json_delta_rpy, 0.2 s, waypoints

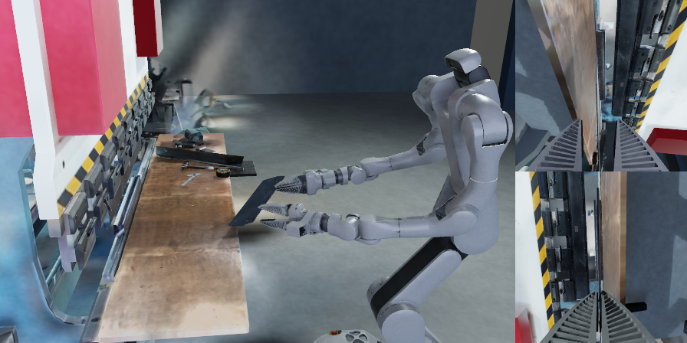R 395 -341 80, 98 17 -10, -10 3 -99, 3. L 467 -91 78, 82 -56 -11, 11 -3 99, 47. Base. Camera 554 1539 838, -4 -94 -34, -100 4 0

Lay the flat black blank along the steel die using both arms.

{"right": {"position": {"x": -4.5, "y": -0.4, "z": -0.3}, "rotation": {"roll": 0.0, "pitch": 0.0, "yaw": 1.0}, "grip": 0.00}, "left": {"position": {"x": 0.8, "y": -1.2, "z": 0.2}}, "base": {"forward": -0.2, "left": -0.3, "turn_left": 0.0}}
